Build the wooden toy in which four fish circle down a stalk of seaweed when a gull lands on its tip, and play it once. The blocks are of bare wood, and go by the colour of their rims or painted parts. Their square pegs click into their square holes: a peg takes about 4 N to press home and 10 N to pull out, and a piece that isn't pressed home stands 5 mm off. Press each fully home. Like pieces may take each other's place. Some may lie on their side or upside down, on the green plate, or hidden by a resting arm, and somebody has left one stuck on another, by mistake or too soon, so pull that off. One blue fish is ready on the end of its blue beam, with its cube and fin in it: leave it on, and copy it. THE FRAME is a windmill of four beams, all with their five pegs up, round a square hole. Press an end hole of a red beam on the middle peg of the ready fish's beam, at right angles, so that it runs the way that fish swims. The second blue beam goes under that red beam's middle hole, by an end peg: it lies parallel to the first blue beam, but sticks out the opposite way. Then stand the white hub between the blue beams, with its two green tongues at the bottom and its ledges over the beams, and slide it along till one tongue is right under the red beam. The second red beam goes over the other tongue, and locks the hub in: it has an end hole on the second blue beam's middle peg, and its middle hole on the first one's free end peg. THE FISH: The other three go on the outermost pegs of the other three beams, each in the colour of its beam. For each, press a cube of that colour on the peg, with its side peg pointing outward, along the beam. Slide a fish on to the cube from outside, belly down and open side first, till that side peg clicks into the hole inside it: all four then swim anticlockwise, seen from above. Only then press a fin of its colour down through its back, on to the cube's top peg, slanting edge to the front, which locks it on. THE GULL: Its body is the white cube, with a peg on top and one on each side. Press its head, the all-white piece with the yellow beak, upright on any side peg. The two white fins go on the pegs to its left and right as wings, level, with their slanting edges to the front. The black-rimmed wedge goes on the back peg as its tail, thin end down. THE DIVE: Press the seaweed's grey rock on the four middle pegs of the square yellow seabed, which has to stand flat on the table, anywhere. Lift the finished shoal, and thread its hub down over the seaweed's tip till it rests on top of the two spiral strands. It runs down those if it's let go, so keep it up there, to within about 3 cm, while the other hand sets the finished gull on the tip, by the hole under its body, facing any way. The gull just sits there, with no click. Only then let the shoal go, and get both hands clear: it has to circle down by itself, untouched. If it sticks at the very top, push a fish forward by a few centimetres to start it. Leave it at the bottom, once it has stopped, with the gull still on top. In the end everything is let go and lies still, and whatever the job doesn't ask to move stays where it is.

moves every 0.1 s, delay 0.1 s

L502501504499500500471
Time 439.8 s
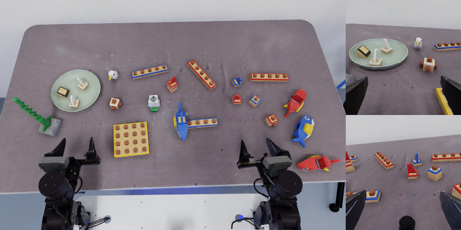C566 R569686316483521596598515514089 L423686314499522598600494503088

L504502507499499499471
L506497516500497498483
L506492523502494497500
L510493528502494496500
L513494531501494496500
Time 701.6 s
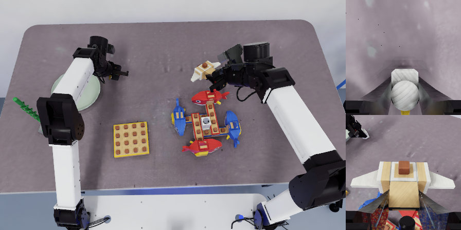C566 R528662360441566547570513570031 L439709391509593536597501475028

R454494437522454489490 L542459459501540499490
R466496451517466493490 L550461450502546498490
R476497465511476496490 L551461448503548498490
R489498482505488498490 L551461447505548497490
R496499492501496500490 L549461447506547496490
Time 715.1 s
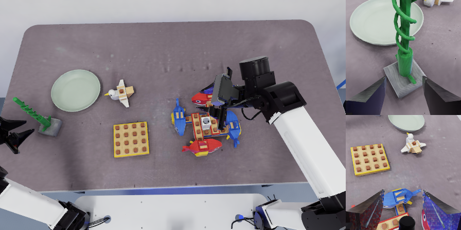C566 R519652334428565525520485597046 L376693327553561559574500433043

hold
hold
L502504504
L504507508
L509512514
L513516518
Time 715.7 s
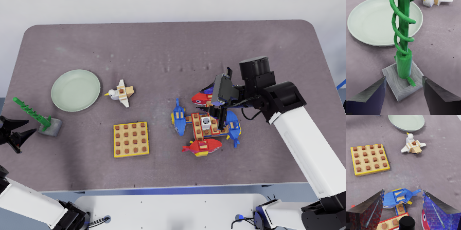C566 R519652334428565525520485597046 L378694328554561559574500432043

L513516518
L510513516
L506509511
L504506507
L501502504501499500460
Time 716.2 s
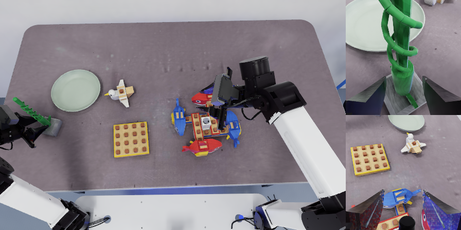C566 R519652334428565525520485597046 L384701334554561558574500432043

L500500503501500500460
L499500502500500500470
L500500501500500500479
L500500501500500500479
L500500501500500500479
L500496500
L501492500499500500490
L509484498495500501490
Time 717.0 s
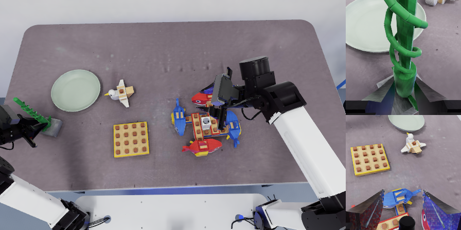C566 R519652334428565525520485597046 L384701334554561558574500433022

L516477497493500503490
L535476496490500506490
L551482495487500509490
L562487494488496511490
L564489495492492512490
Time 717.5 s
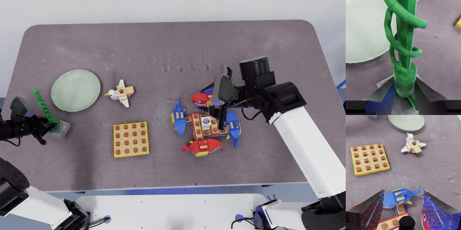C566 R519652334428565525520485597046 L400694331546577544572496431022

L563488497499488510490
L563487499504486509490
L561486501510483504490
L559484503515482500490
L557483505518482494490
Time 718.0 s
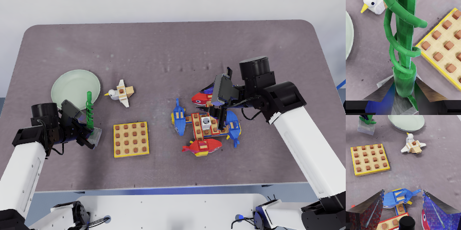C566 R519652334428565525520485597046 L433692324529584546581505441022

L557479506521482489490
L553481507521484485490
L549482508520486482490
L534490510516489485490
L521495510513492489490
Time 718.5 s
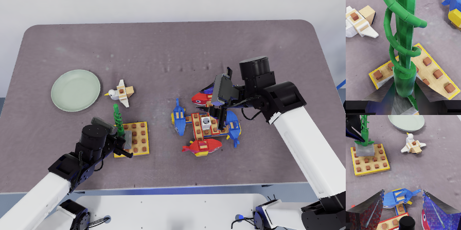C566 R519652334428565525520485597046 L459693320530570565590502456022

L508496511510495494490
L503498509507497496490
L500496508505498498490
L500495506504498499490
L499496505504498499490
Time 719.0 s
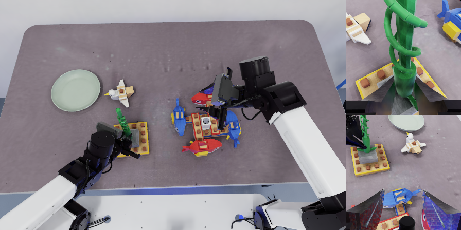C566 R519652334428565525520485597046 L462694321532563570591499459022

L499495505504498499490
L499495505503498499490
L499495505503498500490
L499495504503498500490
L499495504
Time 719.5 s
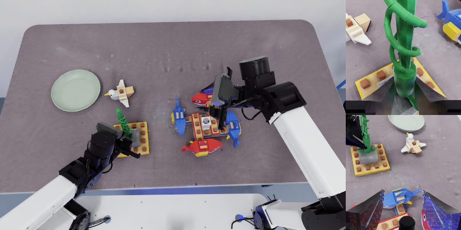C566 R519652334428565525520485597046 L463694322532563571592499460022

L498496504
L498496504
L499496503
L500496502
L502496502
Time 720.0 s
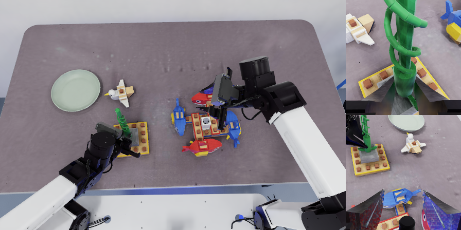C566 R519652334428565525520485597046 L462694322530562572592500462022

L503497501
L503497501
L503497501
L502498500
L501498500
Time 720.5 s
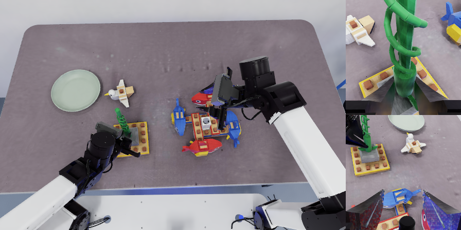C566 R519652334428565525520485597046 L462694322530562573592500462022

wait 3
L500500500
L500501499
L500503499
L499505499
L499507499
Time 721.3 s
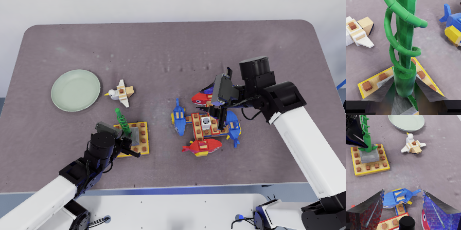C566 R519652334428565525520485597046 L462694322531561573592500461022

L499508498
L499507499
L499507499
L499507499
L500507499
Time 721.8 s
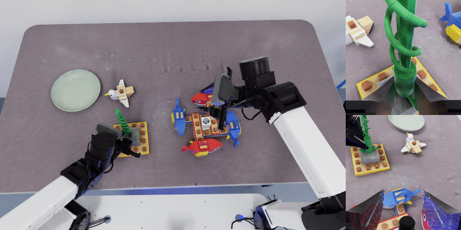C566 R519652334428565525520485597046 L462695323531560574592500461022

L500507499
L499507497
L499507496
L498507496
L498507496
L498507496
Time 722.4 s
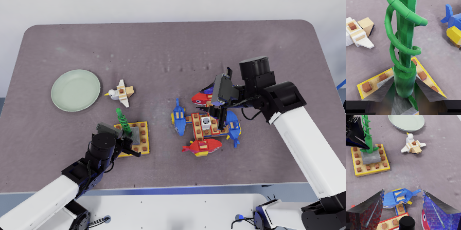C566 R519652334428565525520485597046 L462695323531559574592500462022

L499507497498501501490
L499506497498501501490
L499506497497501501490
L499506497497501501490
L499506497497501501490
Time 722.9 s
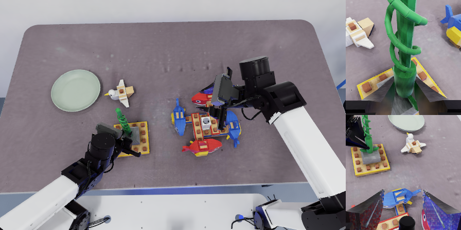C566 R519652334428565525520485597046 L462695323531559574592500461022

L499504497498500501490
L500501498499499500490
L499499498
L499496497499501500490
L499494497
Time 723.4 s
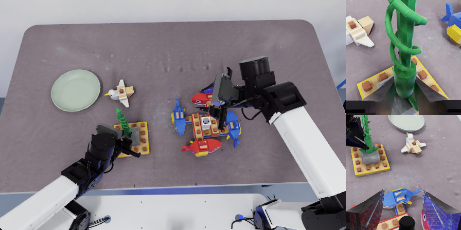C566 R519652334428565525520485597046 L462695323531560574592500461022

L499491498
L500492500
L500493502
L501493504
L501493504
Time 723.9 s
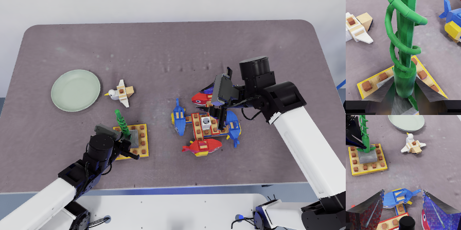C566 R519652334428565525520485597046 L462695321532561572592499461022

L501493503
L501493503503500499490
L501493503
L501495503
L501496503
L500497502
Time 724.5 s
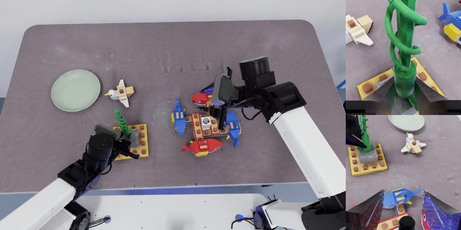C566 R519652334428565525520485597046 L462694321532560573592499460022

L500498501
hold
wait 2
L499500499
L499501498
L499503496
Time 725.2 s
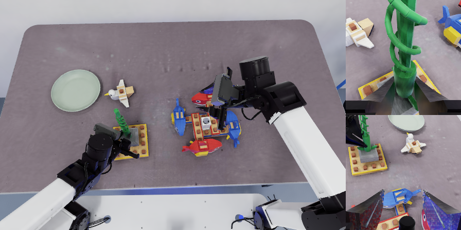C566 R519652334428565525520485597046 L462693322532559574592499460022

L499504494
L499506494
L499506495499501501490
L498508496
L499508497
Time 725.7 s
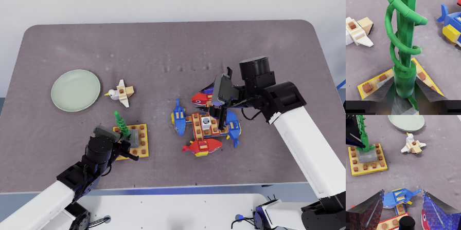C566 R519652334428565525520485597046 L462694320533559574592500460022

L500508498
L500508499
L500507499
L500507499
L500505499
